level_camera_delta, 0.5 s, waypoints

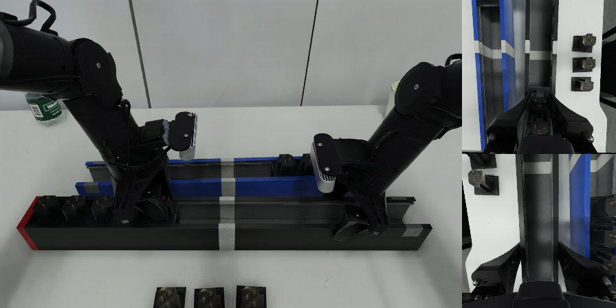R 162 386 309, -29 96 0, 2 0 100, 62. L -104 358 310, 28 96 -1, -1 -1 -100, 32. Camera 435, 0 65 76, 100 0 0

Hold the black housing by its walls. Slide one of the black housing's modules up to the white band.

R501498497499500500489 L563502497499500501489
